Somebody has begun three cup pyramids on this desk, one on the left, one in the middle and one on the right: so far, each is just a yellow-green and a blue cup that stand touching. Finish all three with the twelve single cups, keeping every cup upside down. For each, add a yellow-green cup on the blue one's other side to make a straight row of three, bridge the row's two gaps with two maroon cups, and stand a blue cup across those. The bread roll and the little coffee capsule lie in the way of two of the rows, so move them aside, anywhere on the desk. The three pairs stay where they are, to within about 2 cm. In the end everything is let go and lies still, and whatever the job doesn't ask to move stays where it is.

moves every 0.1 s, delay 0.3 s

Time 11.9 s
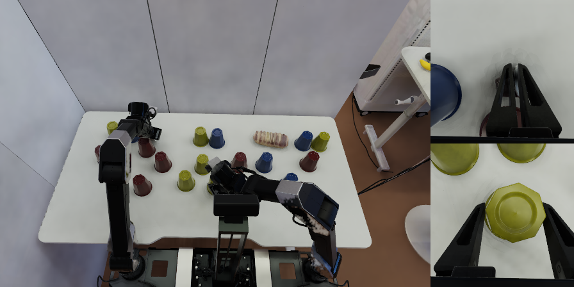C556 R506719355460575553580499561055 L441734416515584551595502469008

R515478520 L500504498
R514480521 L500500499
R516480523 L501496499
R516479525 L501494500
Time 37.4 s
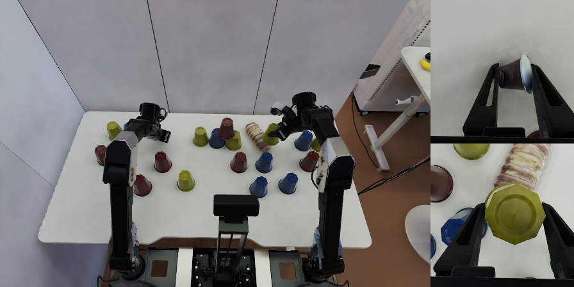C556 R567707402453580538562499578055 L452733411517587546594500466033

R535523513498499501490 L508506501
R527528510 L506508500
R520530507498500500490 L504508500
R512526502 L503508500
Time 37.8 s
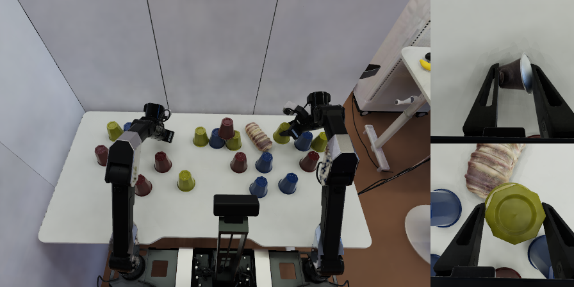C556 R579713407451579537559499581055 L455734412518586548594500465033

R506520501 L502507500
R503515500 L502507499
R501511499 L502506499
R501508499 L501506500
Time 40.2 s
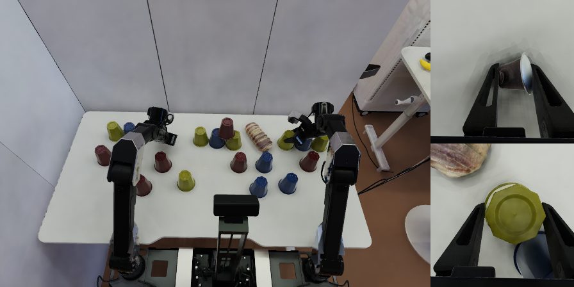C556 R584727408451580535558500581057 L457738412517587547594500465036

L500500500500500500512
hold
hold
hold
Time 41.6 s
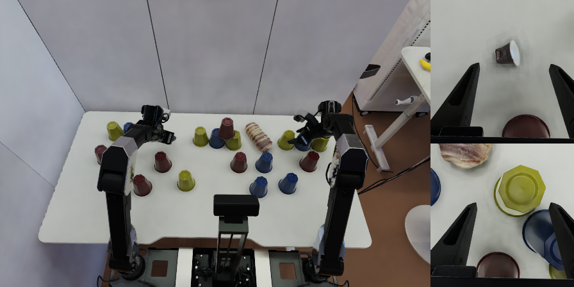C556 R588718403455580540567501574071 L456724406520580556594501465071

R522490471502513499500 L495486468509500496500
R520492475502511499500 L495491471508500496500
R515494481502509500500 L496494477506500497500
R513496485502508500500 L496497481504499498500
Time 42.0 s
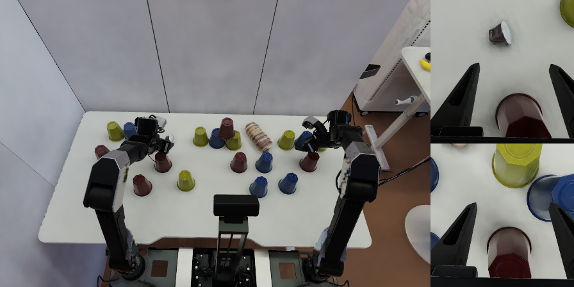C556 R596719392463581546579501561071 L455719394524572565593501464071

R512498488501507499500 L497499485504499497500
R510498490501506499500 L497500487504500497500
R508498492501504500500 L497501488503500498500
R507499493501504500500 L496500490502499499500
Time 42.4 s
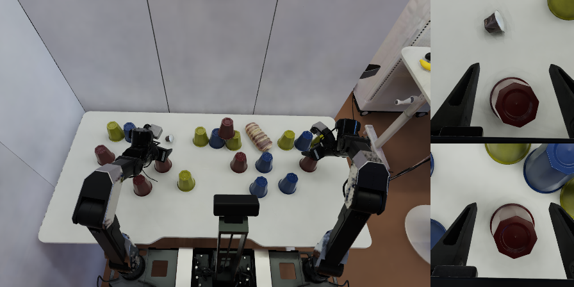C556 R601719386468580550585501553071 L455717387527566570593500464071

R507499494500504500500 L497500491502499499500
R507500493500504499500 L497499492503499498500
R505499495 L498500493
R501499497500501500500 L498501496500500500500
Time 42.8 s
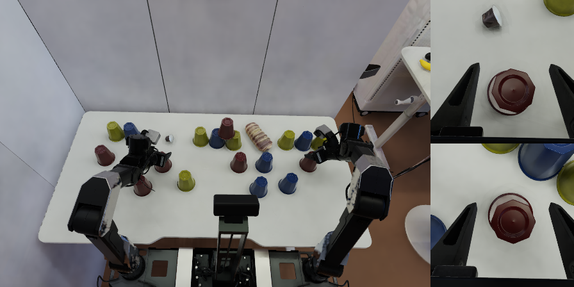C556 R603719384471580552588500548071 L454717383528562573593500464071

R498499500500499501500 L499502498
hold
hold
hold
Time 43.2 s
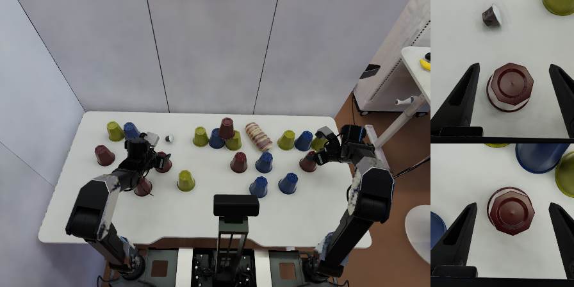C556 R604719383472580553588500547071 L454717382528562574594500465071

hold
R500507500 L499508499
R500514499 L499514499
R500515498 L498514498
R500513498 L498514498
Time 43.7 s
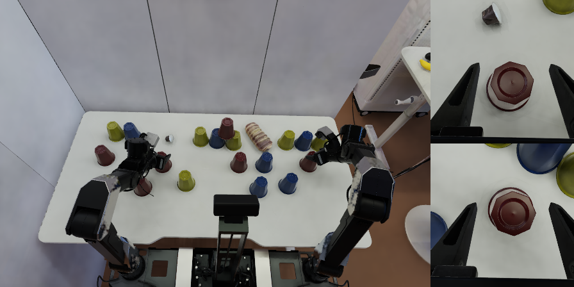C556 R604719383472580553588500547071 L454718382528561574594500465071

R500510500 L499511499
R500510500 L499510500
R500510500 L499510500
R500510499 L499509499
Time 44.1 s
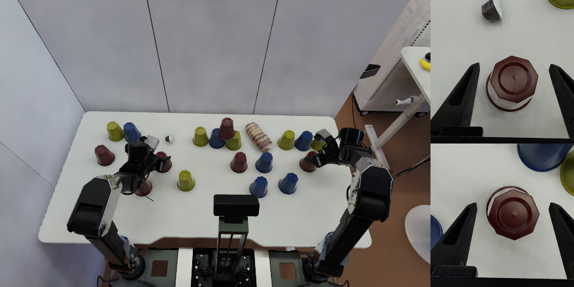C556 R604723383472580553588500547071 L453722381528561574594500465071

R500509499 L499508499
R500504499 L499504499
R500500499 L500501500
hold
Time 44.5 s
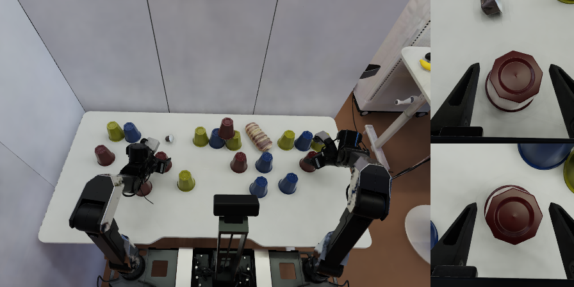C556 R604727383472580553588500547071 L453725381528561574594500465071

hold
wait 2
R500500500500500500468 L500500500500500500469
R500500500500500500468 L500500500500500500469
R500500500500500500481 L500500500500500500481
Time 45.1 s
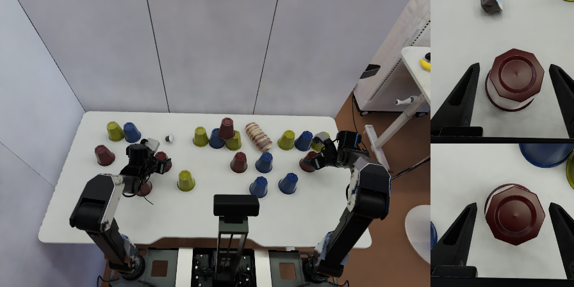C556 R604727382472580552588500547071 L453725381528561574594500465071

R500500500500500500487 L500500500500500500489
R500500500500500500487 L500500500500500500489
R500500500500500500487 L500500500500500500489
hold
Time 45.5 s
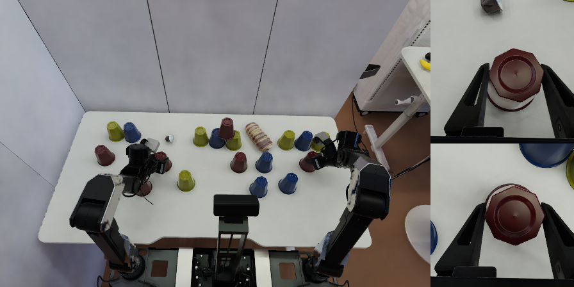C556 R604727382472580552588500547054 L453725381528561574594500465052

hold
R500492500 L503485502500501500490
R500484500 L506471504
R503475503501501500490 L515468510501504500490
R505471505 L524469517503506500490
R510469508502503499490 L528477519501507500490
R513468510502505499490 L528482518500507500490
R515468514502506499490 L528483519501507500490
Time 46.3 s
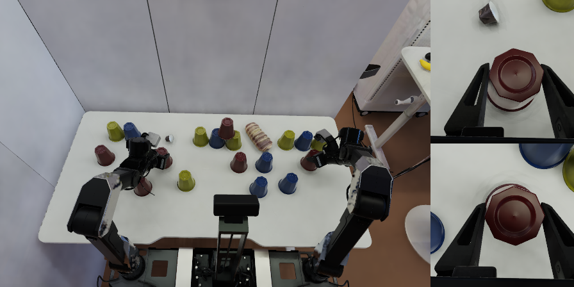C556 R604720383471581551589502547054 L457716384531562572592500461052

R515470515501506499490 L529482518501507500490
R515479518500507500490 L529483518501507500490
R514486519500507500490 L529482518501508500490
R512495520499507500490 L529483518501508500490
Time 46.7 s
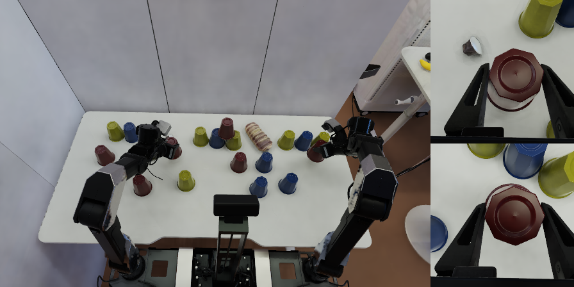C556 R609708386475580555591500541054 L467710391536562569589500454052

R509499521499507500490 L530484519501507499490
R506502522499507500490 L531489519500507499490
R503503522500507499490 L532494520500508500490
R499504522500506499490 L532497520500508500490
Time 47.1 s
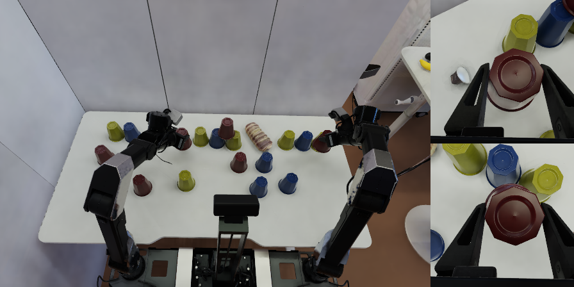C556 R614703394482580558596500530054 L479703398544562565583500444052

R496503522500505500490 L532499520500508500490
R495504521499504500490 L530499518501507500490
R494507518499504500490 L527499516501506500490
R494508515499503500490 L522500512500505500490
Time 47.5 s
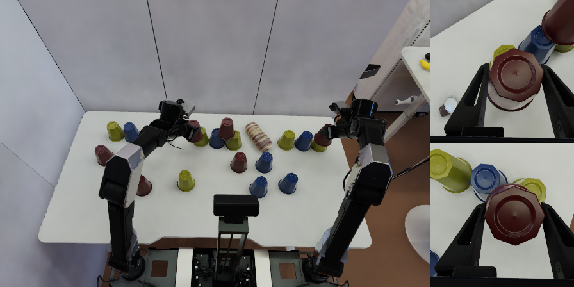C556 R615702401487580559598500521054 L489702405549562561578500437052

R495510509 L516503509501504499490
R497510506 L512506506501504499490
R498509504 L510508504501503500490
R498507503500501500490 L508507503
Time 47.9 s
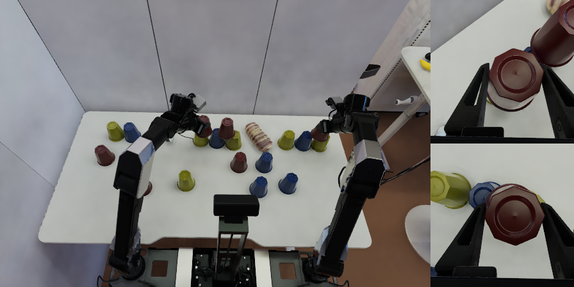C556 R613704406490580559599500517054 L497702410553562558574500432052

R498507502 L508505503501502499490
R498506501 L507504503
R498504501 L506505502
R499502501 L502504501
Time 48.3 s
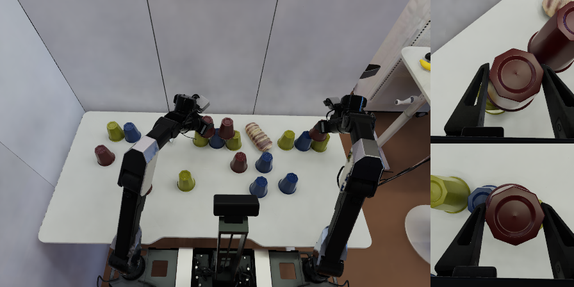C556 R613708407490580559599500516054 L500705411555561557572500430052

R500501500 L498502500499500501490
L498501500
hold
hold
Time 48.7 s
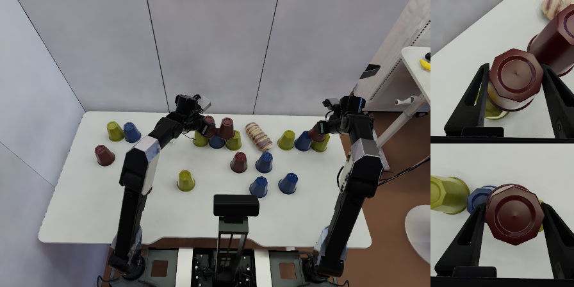C556 R613708408490580559599500516054 L501706412556561556571500430052

hold
R500500500500500500519 L500501500500500500521
R500500500500500500519 L500501500500500500521
R500500500500500500514 L500501500500500500515
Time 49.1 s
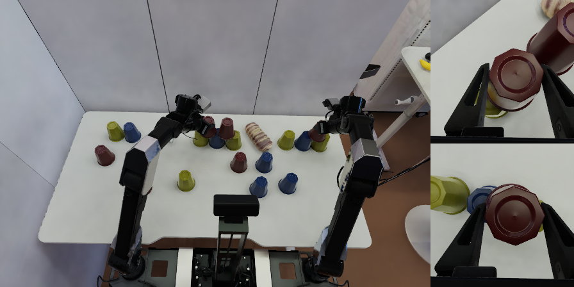C556 R613708408490580559599500516054 L501706411555562556571500430052

hold
hold
hold
hold
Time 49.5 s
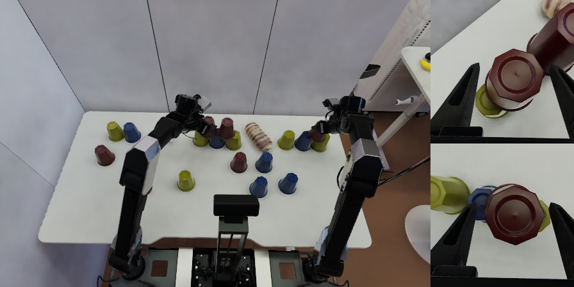C556 R613708408490580559599500516072 L501706411555562556571500430072

R498483499 L499489500
R497466499 L499479499
R484467498503499499500 L494476494501499500500
R471480496504498500500 L489479489500498500500
R460494488501497501500 L484489482499497501500
R458494487503496500500 L483498480499497501500
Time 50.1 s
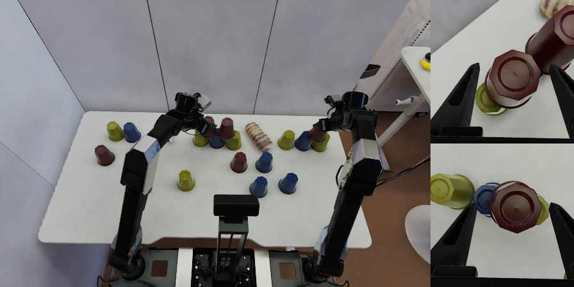C556 R612699407491579561599499515072 L500702411555562555571500430072

R458495486504496500500 L482506479498497501500
R458497485504496500500 L482508479498497502500
R458501485503496500500 L483508479498496502500
R458504485503496501500 L485507478498496501500
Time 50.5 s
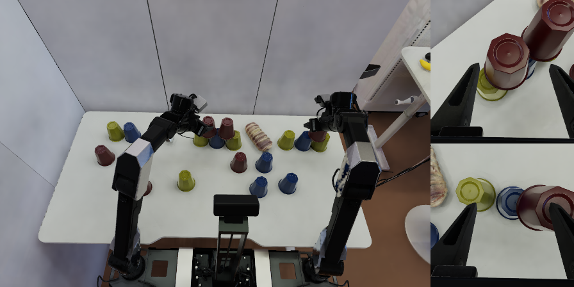C556 R597700403489578561598500518072 L494701403552564556573500432072

R459505485503496501500 L486507478498497501500
R459506485503496500500 L486508477498497501500
R459506486503496500500 L487508477498497501500
R458507486503495501500 L488508477498497501500
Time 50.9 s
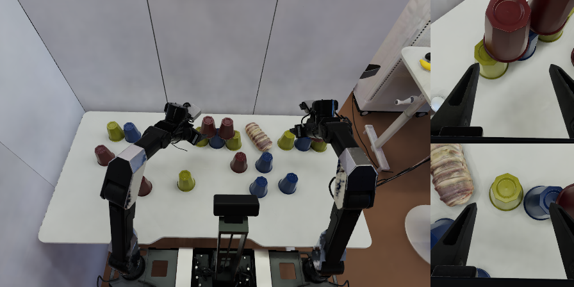C556 R583703398487576563598500520072 L489704395549567556576500435072

R459508485502495501500 L489508476498497501500
R460509485502496501500 L490508476498497501500
R459508486502496501500 L491508475498497501500
R459509486502496500500 L493508475499498501500
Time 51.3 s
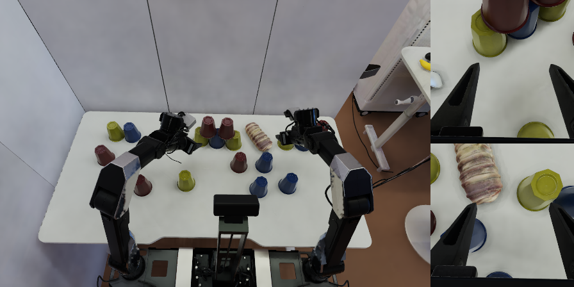C556 R570707394484574565597500523072 L484708387545569557579499438072

R459509486503496500500 L494508474499498501500
R458510485502495501500 L494508474498497501500
R458511485502495501500 L495508474498498501500
R459511486502496500500 L496507474498498501500
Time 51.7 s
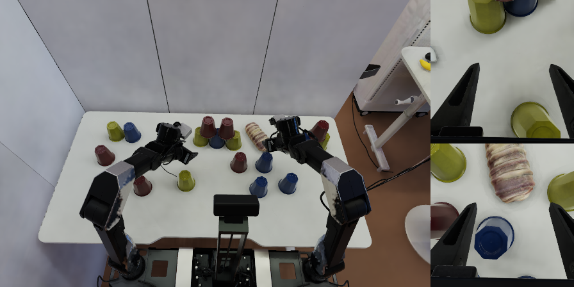C556 R558710391483572567597499525072 L481711379542571557581500441072

R461512486501496500500 L497507475499498501500
R465512487501496500500 L498506478499498501500
R472510489501496500500 L498505482
R478509491 L499504486
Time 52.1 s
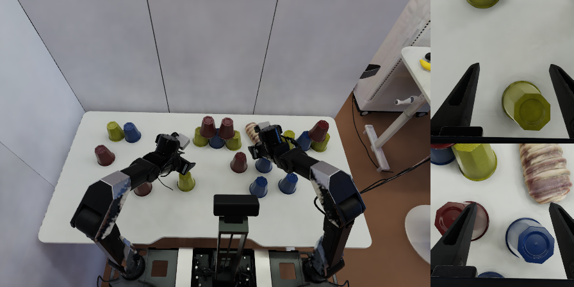C556 R543713386480570569596499529072 L479715369538573557583500445072

R482508493 L500503489500499500500
R485507495 L500503491
R488507496 L500502492
R490505497501499500500 L499502493500499500500
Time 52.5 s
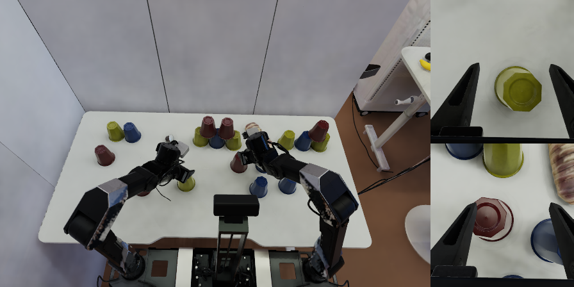C556 R536716383478569569595499531072 L479716365537574557584500446072

R491504497 L500501494
R492505496 L500501494
R492504497 L500501495
R495502498 L500501496499499500500
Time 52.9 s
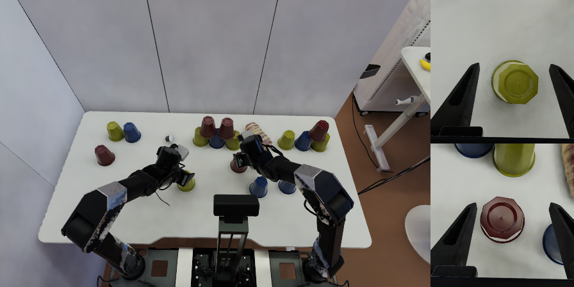C556 R532718382478568569595499532072 L479718362536574557584500446072

R498499499 L500501498
hold
hold
hold
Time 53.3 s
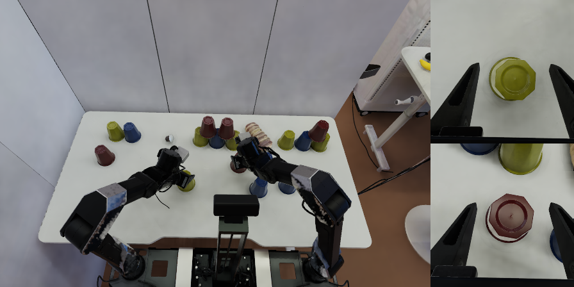C556 R531719381478569569595499532072 L479718361536574557585500447072

hold
R499506500 L500507499
R499512500 L500513499
R500514499 L499514498
R500515498 L499513498
R499512499 L500512499
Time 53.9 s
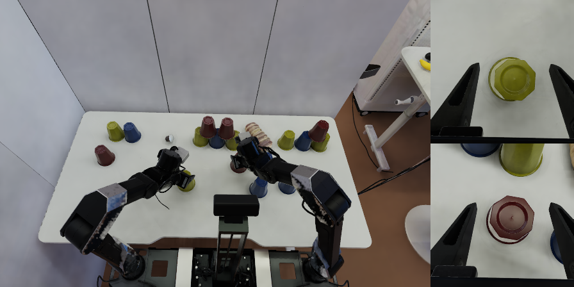C556 R531719382477568570595499532072 L479719361536573557585500447072

R499511499 L500512499
R499511499 L500511498
R499510499 L499510498499501501500
R499509499 L499508499
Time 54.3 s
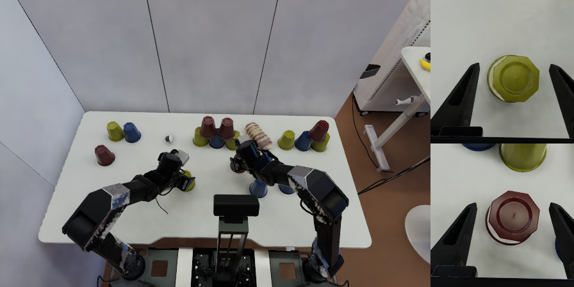C556 R530724381477568570595499532072 L479724361536574557585500447072

R500505499 L499505499
R501501500 L500501499
hold
hold
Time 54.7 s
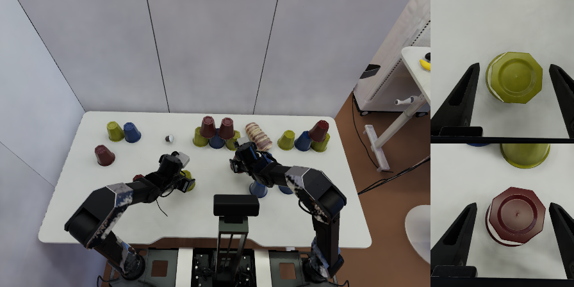C556 R530726381477568569595499532072 L479726361536574557585500447072

hold
hold
R500500500500499501468 L499500500500500500469
R500500500500499501468 L500500500500500500469
R501500500500500500481 L500500500500500500480
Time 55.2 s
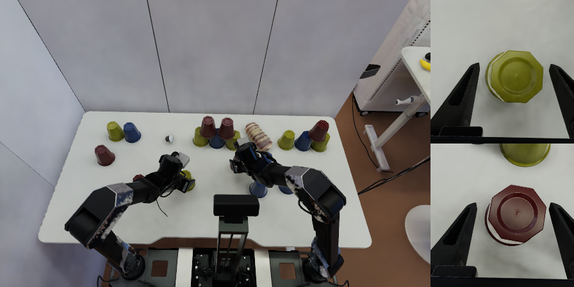C556 R530726381477569569595499532072 L479726360536574556585500447072

R501501499500500500488 L500500500500500500489
R501500500500500500488 L500500500500500500489
R501501499500500500488 L500500500500500500489
hold
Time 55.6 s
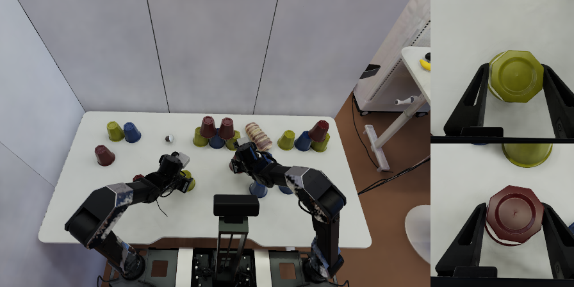C556 R530726381476568569595500533053 L479726360536574556585500447052

hold
R503486503500501500490 L496487503500498500490
R505471506500503500490 L493475505500496500490
R512466517501507501490 L485478513501492500490
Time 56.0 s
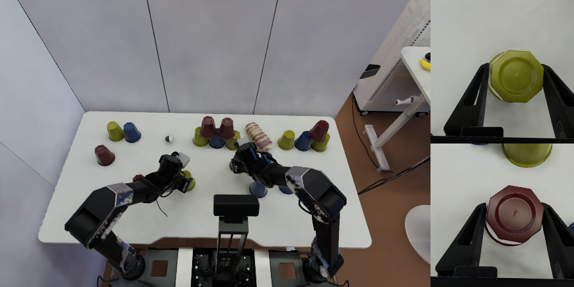C556 R530726381476568569595500533053 L479726360536574556585500447052

R517469526502511501490 L477485521503487499490
R524478529501513500490 L471496523501484499490
R525483529501513500490 L472499523500485500490
R527487527500513500490 L473500524500485500490
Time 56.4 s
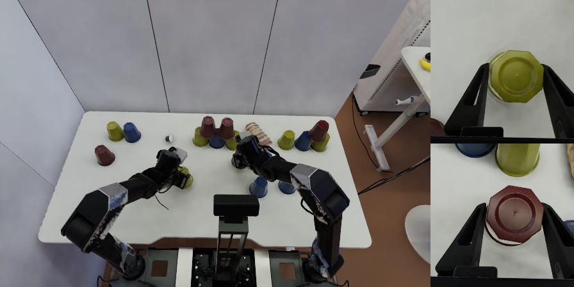C556 R534716385482569570597499526053 L474720364530575559589500454052

R528489527500514500490 L473501525500484500490
R530491526500515500490 L473501526500484500490
R531493524500515500490 L474501527500484500490
R533494522500514500490 L476501527500485500490
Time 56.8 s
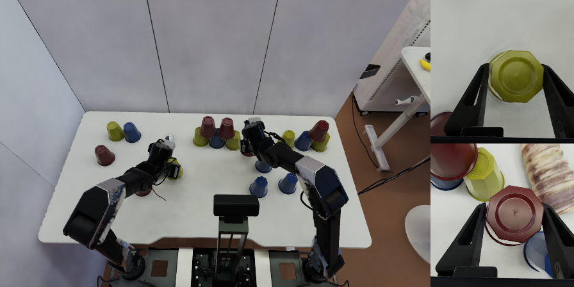C556 R543710395494568573600499509053 L463720372518574564596500473052

R534494521500515500490 L476500527500485500490
R536493519500515500490 L477501528500484500490
R536493517500515499490 L477501529500484500490
R537494514500515499490 L479501530500485500490
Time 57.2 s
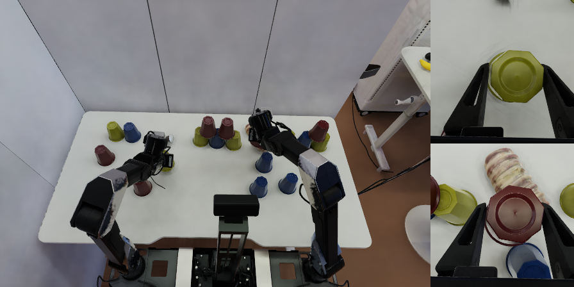C556 R556706403509568572599500487053 L453720383502575567600500497052

R537495512500515500490 L479501530501485500490
R539498509499515500490 L480500531501485500490
R540499508500515500490 L481501530500485500490
R541501506500515500490 L482501532500485500490
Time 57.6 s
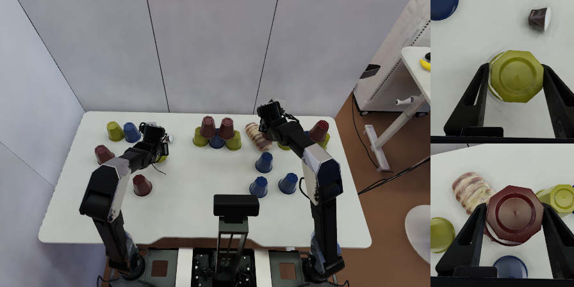C556 R569703407524568569595499468053 L445720394488574566598500518052

R541501503500515500490 L483501532500485500490
R538501501500513499490 L484501531500486500490
R533501500500511499490 L487501527500489500490
R527501499500509500490 L490501522501491500490
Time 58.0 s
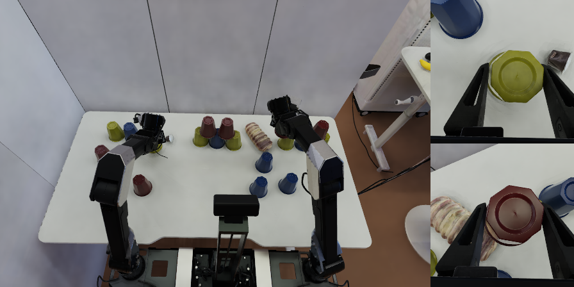C556 R583703409536568564587500451053 L438721405475575562593500537052

R521504499500507500490 L492505516501493500490
R516506499500505500490 L494508512501495500490
R512508499500504500490 L494509508501496500490
R509507499501504500490 L495507507501497500490
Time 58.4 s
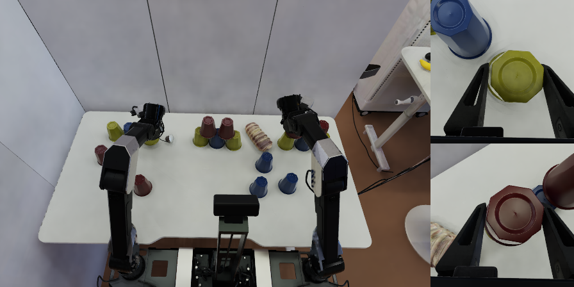C556 R591703409542568560582499443053 L435721412469574559588500547052

R508505499501503500490 L495505506501497500490
R507504499 L496505506501497500490
R507502499501502500490 L496505506
R503502499 L499503503
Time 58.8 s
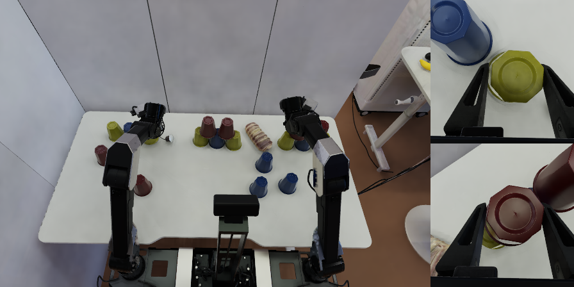C556 R594707408545568558579499439053 L434725415467574558587500550052

R499503499499500500490 L501501500499500500490
R498502500
R499502500
hold
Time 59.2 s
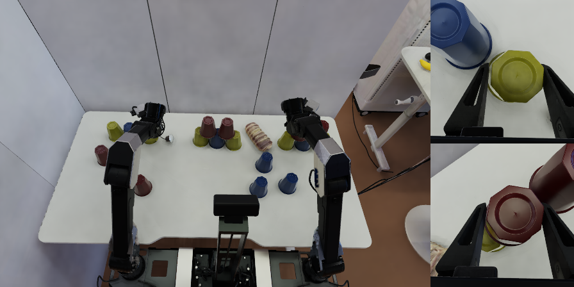C556 R596707408546568558578500438053 L433726416466574558586500551052

hold
R500501500500500500520 L500500500500500500521
R500501500500500500520 L500500500500500500521
R500501500499500500514 L500500500500500500515
